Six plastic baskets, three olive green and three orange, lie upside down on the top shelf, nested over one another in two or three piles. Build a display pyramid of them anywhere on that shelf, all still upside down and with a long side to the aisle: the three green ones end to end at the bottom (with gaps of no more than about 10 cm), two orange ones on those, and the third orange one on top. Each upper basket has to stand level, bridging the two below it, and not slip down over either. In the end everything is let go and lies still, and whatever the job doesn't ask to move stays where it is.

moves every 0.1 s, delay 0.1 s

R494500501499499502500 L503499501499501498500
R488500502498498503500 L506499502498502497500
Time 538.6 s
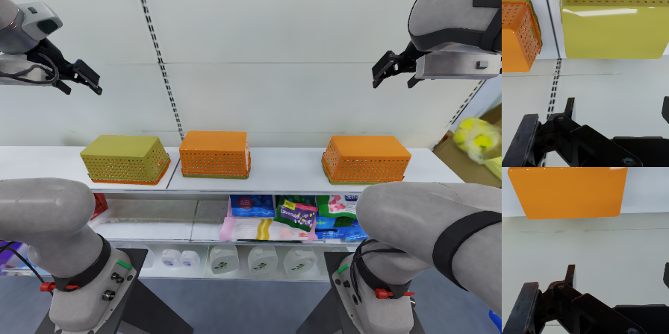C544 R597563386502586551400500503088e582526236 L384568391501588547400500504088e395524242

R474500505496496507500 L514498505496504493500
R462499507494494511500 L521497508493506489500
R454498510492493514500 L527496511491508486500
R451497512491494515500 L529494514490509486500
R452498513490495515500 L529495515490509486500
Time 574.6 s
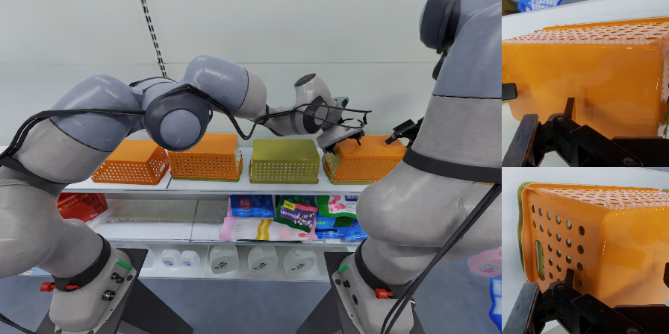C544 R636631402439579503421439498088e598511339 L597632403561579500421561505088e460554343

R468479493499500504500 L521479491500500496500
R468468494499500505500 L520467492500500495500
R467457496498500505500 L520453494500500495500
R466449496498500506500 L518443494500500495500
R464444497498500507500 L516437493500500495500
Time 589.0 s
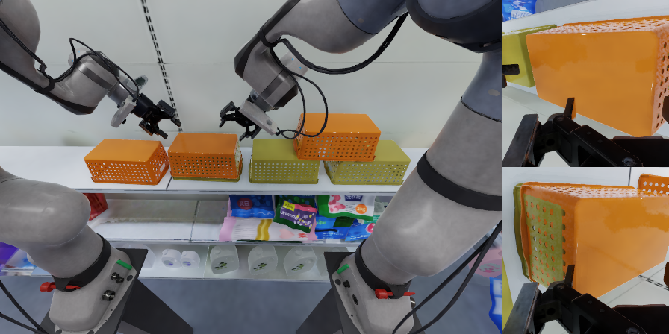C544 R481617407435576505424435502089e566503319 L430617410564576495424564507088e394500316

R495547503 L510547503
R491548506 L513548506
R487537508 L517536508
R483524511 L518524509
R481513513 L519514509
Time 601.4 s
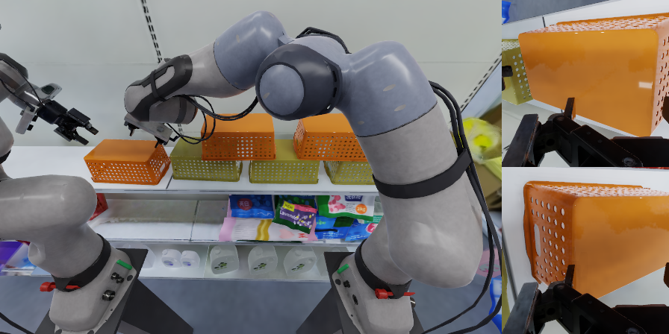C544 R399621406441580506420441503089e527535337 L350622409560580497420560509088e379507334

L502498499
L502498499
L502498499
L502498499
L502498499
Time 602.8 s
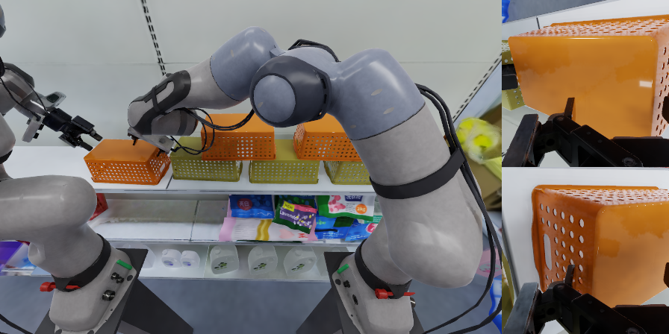C544 R398634404442581506419441505089e524540339 L352631407561580498421560509088e379508336

R489509502 L508522500
R487501502501497501500 L509513500
R486497501 L510508499
R486498499 L512507497
R486500497 L514506495
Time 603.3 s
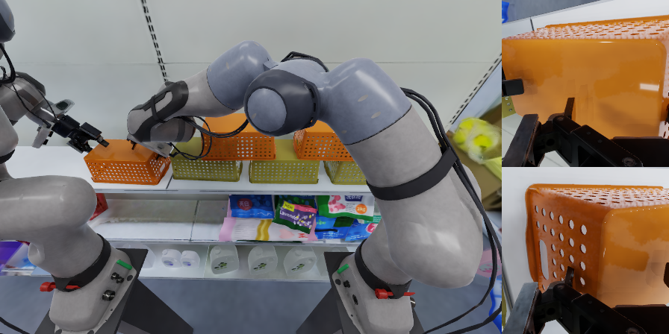C544 R394636404440580506420440504089e522545339 L356635407560580496421561509088e379509339

R486502496 L515504494
R485502495 L519502491
R483502494 L523502490
R481502493 L527502488
R480497493 L529497488
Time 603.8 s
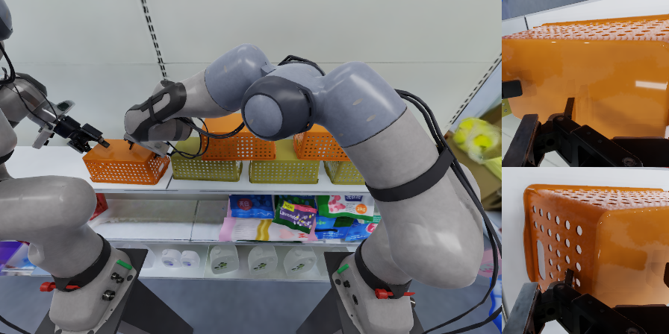C544 R392636405442581505419442503089e521547339 L355636407558582499419558509088e380508337

R480492492 L531492488498500497500
R482480493 L533481489497501497500
R484469494 L535469490497501496500
R487455494 L538458490497501496500
R492444494 L542450490496501496500
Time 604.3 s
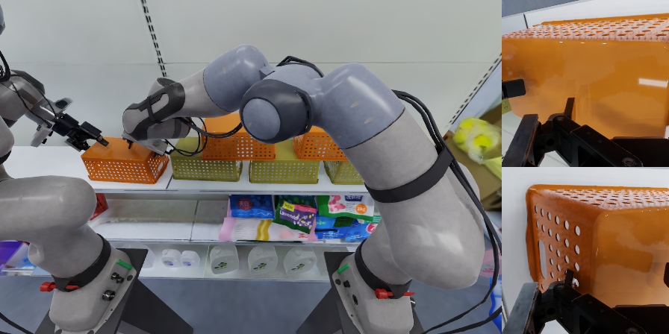C544 R392634406443582506418443503089e521546339 L354631408556583501417556509088e381506332

R497437492 L548447488496502495500
R502434491 L552447487495502494500
R506435489500499503500 L556449486495503494500
R508437488499500503500 L558451485494503493500
R510439488499500503500 L561453485494503494500
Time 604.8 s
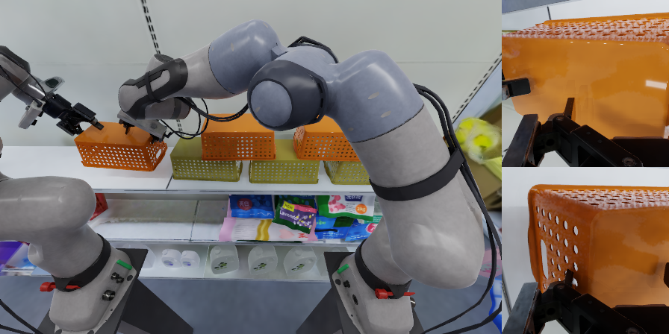C544 R396617408444582505418443502089e525537337 L359613409555583503417555509088e383502320

R512440488499500504500 L562454486494503494500
R514442488500500504500 L564456486494503494500
R516444488500500504500 L567457486494503495500
R519447487500499504500 L569460485493503495500
R521449487500499504500 L572462485493503495500
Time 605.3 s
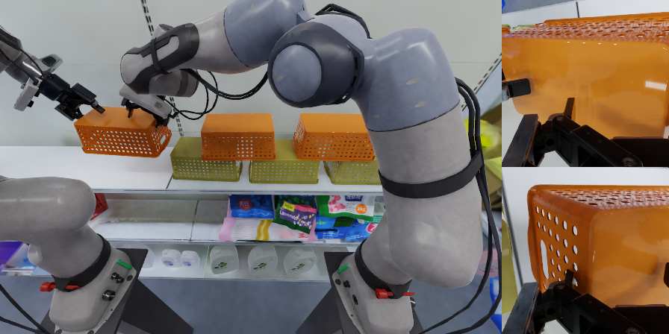C544 R406601409444583506417444503089e534526334 L368597411556583504417556509088e385499310

R522451487500498505500 L573464485493503495500
R523452486500498505500 L574465484494503496500
R523453485500497505500 L574466483494503496500
R523454484500497506500 L574467483494503496500
R522455484500497506500 L573468482494503496500
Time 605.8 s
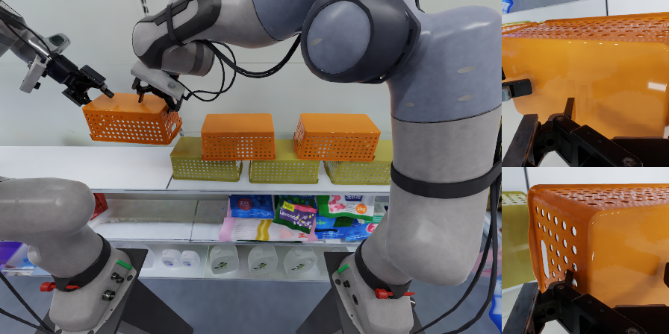C544 R420588410446584506416446504089e544516330 L383585412557582503418556509088e387499302

R521455484500497507500 L573469483494503496500
R522457484500497507500 L573470483494502496500
R522458484499496507500 L574471484495502496500
R525462483499496507500 L577475485495501496500
R528466483499496507500 L580478486495501496500
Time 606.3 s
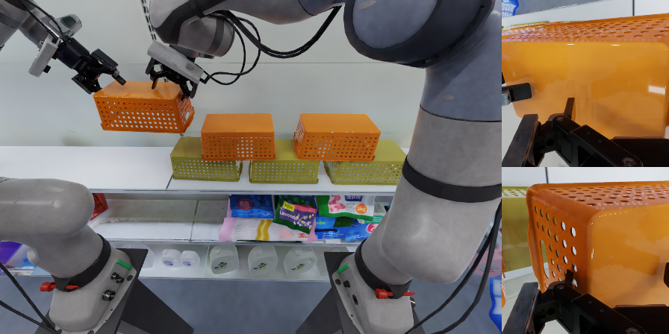C544 R435578411446584506416446503089e554508324 L397574411556583502418556508088e389499296

R528470484500497507500 L580482486496501495500
R529476484500497507500 L582488487496501495500
R530481483500497507500 L582493488497501496500
R529484483500497508500 L581496488497501496500
R529485483500497508500 L582498488497500496500
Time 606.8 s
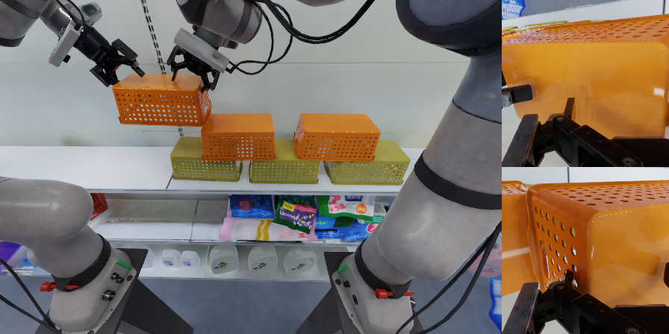C544 R453573411446584506416446503089e564503317 L415570411557582501418556508088e390499292

R529485483500497508500 L582498488497500496500
R528485482499497507500 L581498488497500496500
R528484482499497507500 L580498487497500496500
R527484482500497508500 L580498487498500496500
R526484482500497508500 L579498488498500497500
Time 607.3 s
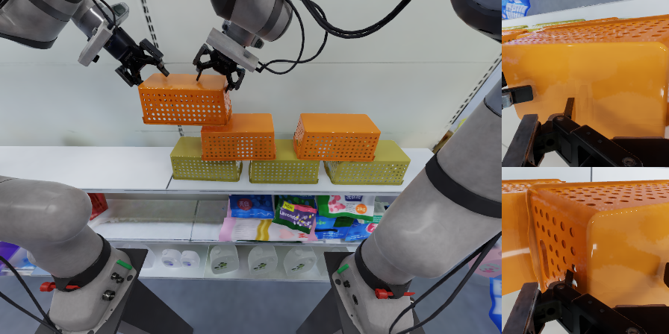C544 R472574412447584505416447502089e572500310 L434570411557582500418557507088e392499292

R526485482500497508500 L579498488498500497500
R526484482500497508500 L579498488498499497500
R525484482500497508500 L578498489497499497500
R525484482499496508500 L578498490497500497500
R525485481499496509500 L578499492497500497500
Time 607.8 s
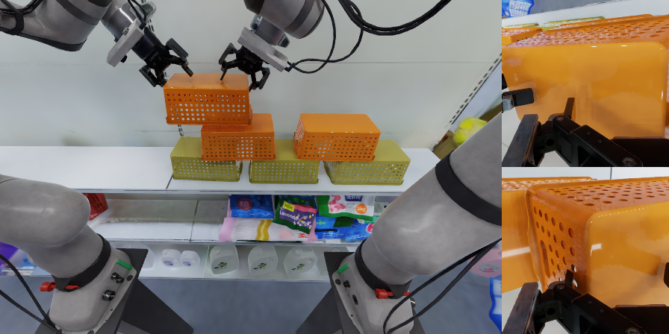C544 R491573412447585505415447502089e579499304 L453570410557582501418557507088e394499292

R524485482499496509500 L577500495498500497500
R524486482500497509500 L577501497498500497500
R524486481500497508500 L578501499497500497500
R523486480500496508500 L577500501497500497500
R524486479499496508500 L578498503497500497500
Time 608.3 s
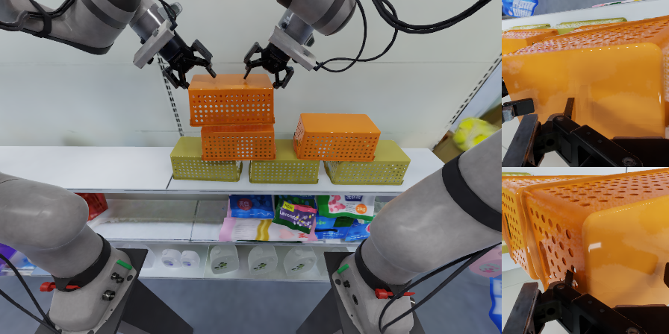C544 R509573413446584505416446502089e585498298 L471571407557582501418557506088e396499294

R525486479499496508500 L579497505498500497500
R525487479500496507500 L579497505498500497500
R526488479500495507500 L580497505498499496500
R526488479500495506500 L580498505498499496500
R525489479500495506500 L579498505498499496500
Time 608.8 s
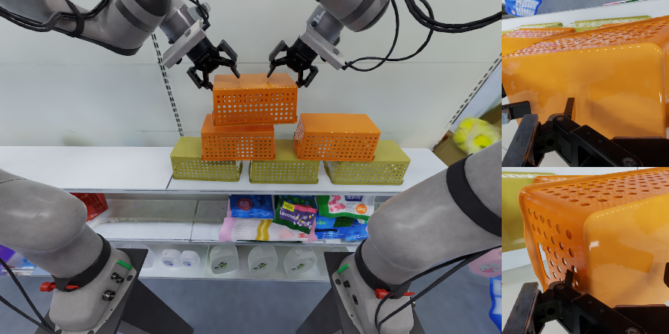C544 R527573413445583505417445502089e589499294 L489571407557582502418557506088e399498300

R525490479500495506500 L579498505498500497500
R524492479500495506500 L578499505498500497500
R523493479500495507500 L577500505498500497500
R519498479500495507500 L574505505
R516502478500495507500 L570509505
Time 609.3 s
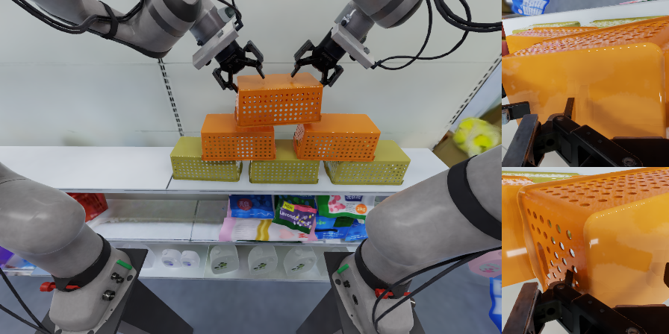C544 R546573413445584505416445502089e591499292 L508572407558581501419558505088e404499308

R505503478500495506500 L559510506
R495502478500495506500 L549508506
R485503479500495507500 L537509506
R480504479500494507500 L530509506
R481506481500495507500 L524509506
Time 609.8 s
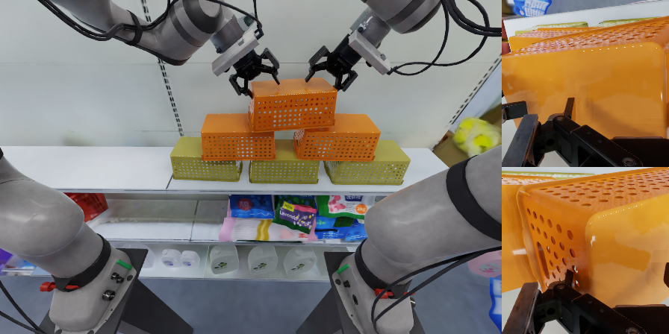C544 R554577412446584504416445502089e592499292 L516577407558581500419558504088e407500315

R484506484501495507500 L520509506
R487505488501496507500 L516508506
R491503492501496507500 L511507506
R495501494502497507500 L507506507
R498500496501497507500 L503506507
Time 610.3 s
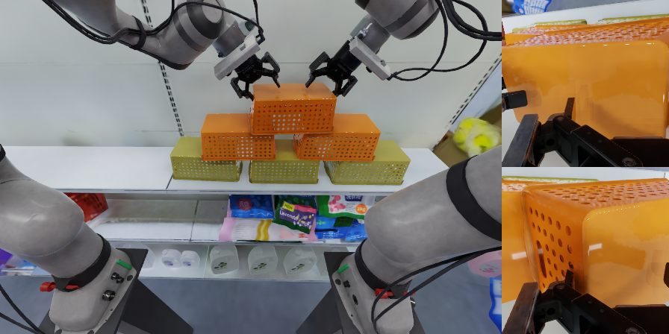C544 R555580411445584502416445501089e592499292 L517579408559581500419559504088e408501316

R500501497501497506500 L499506508
R500501496501497506500 L498507508
R500500496501497506500 L495507508
R501499495501497506500 L493507507
R503499495501497506500 L491506506
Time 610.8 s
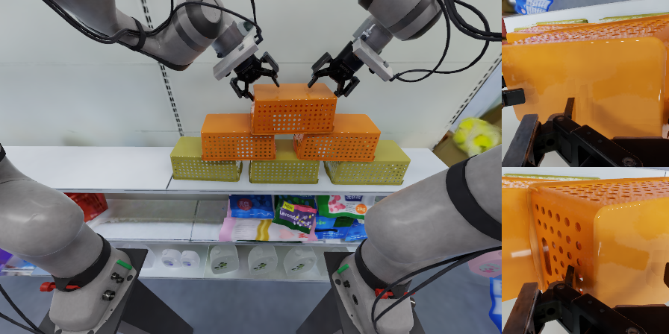C544 R557580411445583503417445500089e593499292 L516579410559580500420559504088e408501316

R502499495500497506500 L492505505
R500499494500497506500 L494504503
R498498495500497505500 L496504502
R496498495501497505500 L497503501
R495498495501497505500 L497503501
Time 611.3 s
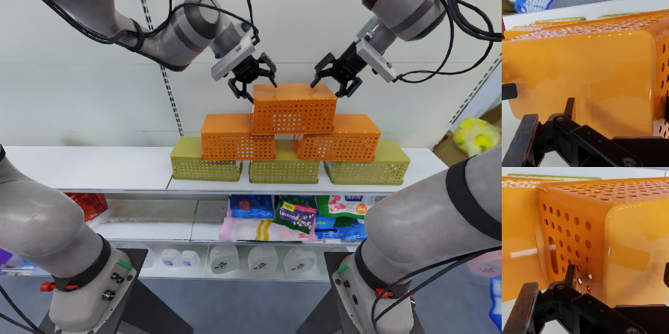C544 R559580411444583503417444500089e593499292 L515580410560580500420560504088e408501316

R495498495501497505500 L497503501
R496498496500498504500 L497503500
R498499497500499503500 L499502500
R499500498
hold
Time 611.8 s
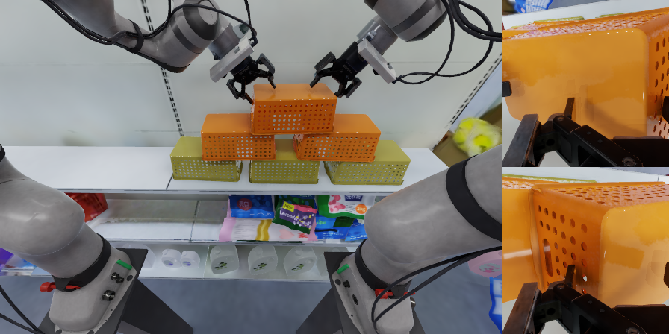C544 R558580410441581502419441498089e593499292 L514580411560580500420560504088e408501317

hold
hold
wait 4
R505496499 L495496499
R510493497 L490492498
R520486491 L480485492
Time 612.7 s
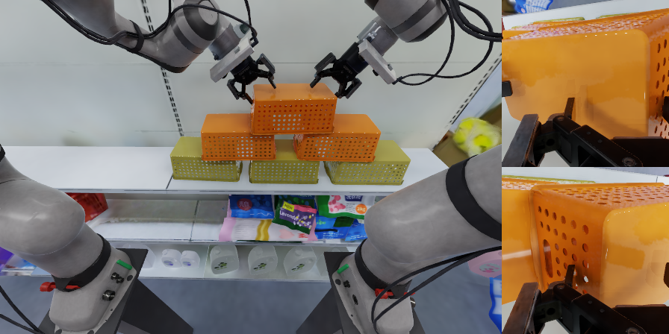C544 R559580410440580502420440499089e593499291 L513579411560580501420560504088e407500314

R528479486 L471480485
R533474477 L464478474
R535472469 L460478465
R533473463 L460480461
R529476462 L463483460
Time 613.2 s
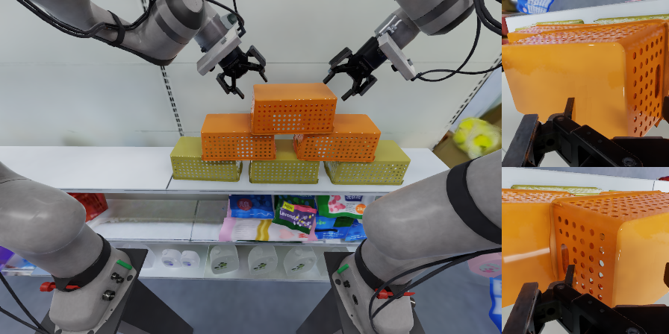C544 R568574404439579501421439499089e595500286 L504573405560580501420560504088e403499306

R525482463 L468487463
R520488467 L473490467
R514494475 L481494476
R511496478 L484495480
R510497481 L486495483
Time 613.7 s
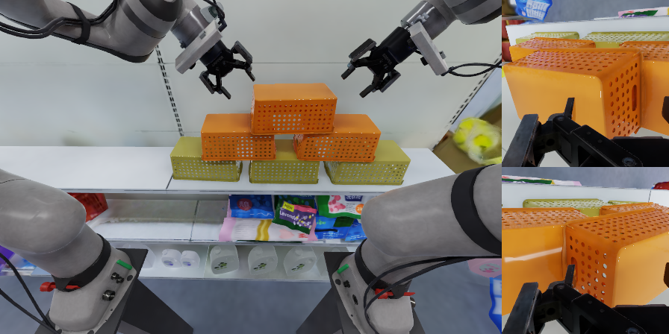C544 R575568395439579502421439498089e597502276 L496569395560580502420560504088e398499292

R510497481 L487495484
R511497482 L488494485
R510496483 L489494485
R510496483 L490494486
R508497485 L491495488
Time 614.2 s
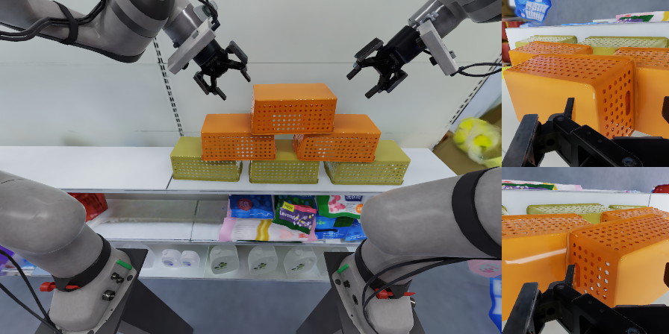C544 R577567391439579502421439498089e597503273 L493568392560580502420559504088e396499288

R508498486 L492495488
R508498486 L492495488
R507499488 L493496489
R506500489 L494496491
R505500490 L495496492
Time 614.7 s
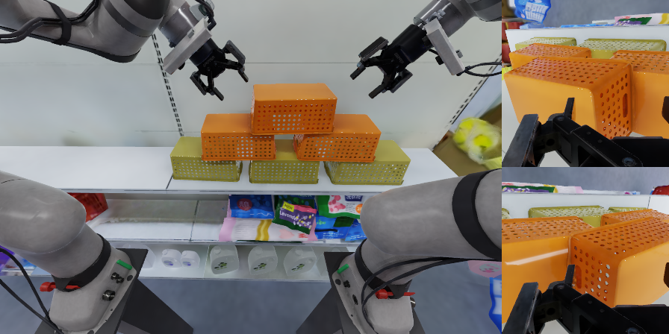C544 R578566390439579502421439498089e597504271 L492567391559580502420559504088e395500286

R505500491 L496496493
R505500491 L496497494
R505500491 L496497494
R503499492 L497497495
R501499495 L499497496
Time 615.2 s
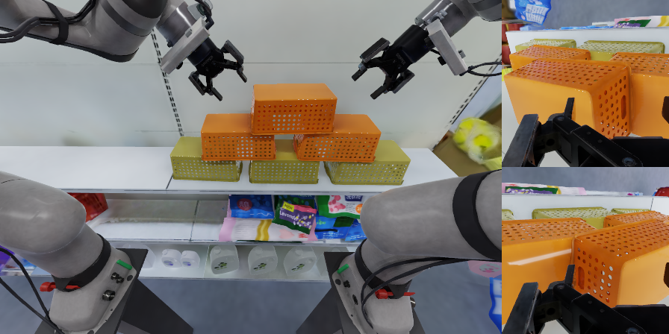C544 R580567389440580502420440497089e597504270 L491567390560580501420560504088e395500285

R500499497 L500499497
L501500498
hold
R499501503
R499501503
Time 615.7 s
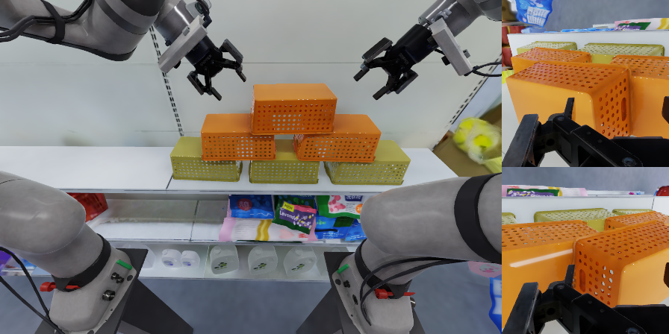C544 R580566387440580502420441498089e598505268 L491566389560580500420560504088e394500284

R499501503
R500501503
R501500503
R501500503
R501500503
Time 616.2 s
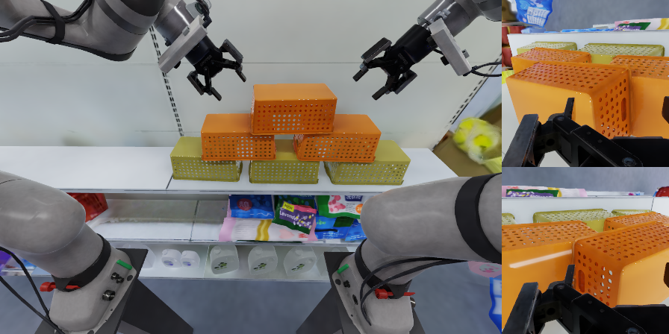C544 R579566387440580502420440498089e598505268 L491566389560580500420560504088e394500284

R501500503
R501500503
R501500503
R501500502
R501500502
R501500502
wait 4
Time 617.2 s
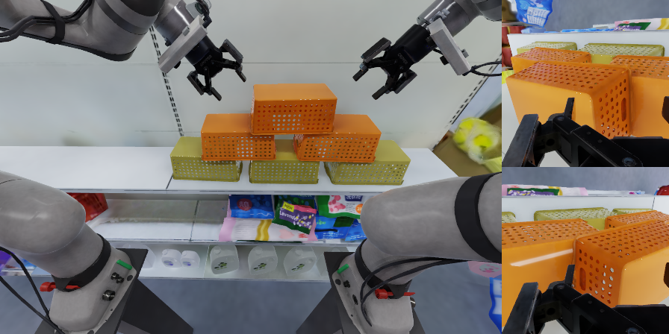C544 R580566388441580502420441498089e598505269 L491566389560580500420560504088e394500284

done
